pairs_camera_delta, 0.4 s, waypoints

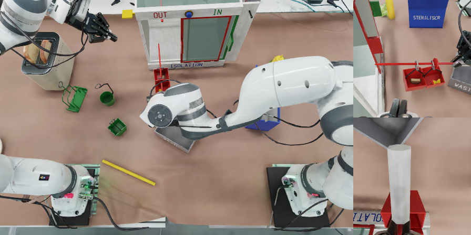R -62 -97 927, -5 -27 96, -100 8 -3, 6. L -247 -309 821, 71 28 64, -9 95 -31, 0. Camera 1037, -1 -33 -94

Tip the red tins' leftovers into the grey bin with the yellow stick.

R: position x=+17 y=+6 z=-7 rotation rx=-1.6 ry=+1.3 rz=+1.1 grip=-6 | L: position x=+5 y=+61 z=-41 rotation rx=+1.0 ry=-4.0 rz=+2.1 grip=+1
